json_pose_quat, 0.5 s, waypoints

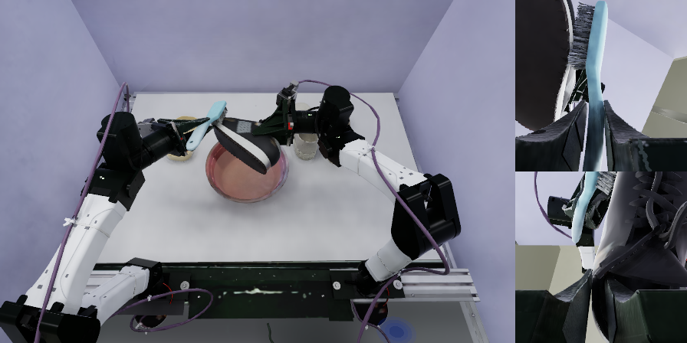R 300 9 331, 0 100 3, -3 3 -100, 11. L 306 133 354, 74 -64 -20, 43 23 87, 17. Camera -111 12 849, 50 0 -86, 0 -100 0
{"right": {"position": [0.300, 0.009, 0.331], "rotation": [0.718, -0.696, 0.011, 0.009], "gripper": 0.011}, "left": {"position": [0.306, 0.133, 0.354], "rotation": [0.620, 0.609, 0.480, 0.124], "gripper": 0.017}}

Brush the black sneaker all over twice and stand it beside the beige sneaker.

{"right": {"position": [0.295, 0.009, 0.337], "rotation": [0.722, -0.692, -0.012, 0.005], "gripper": 0.000}, "left": {"position": [0.226, 0.090, 0.360], "rotation": [0.626, 0.699, 0.289, 0.189], "gripper": 0.000}}
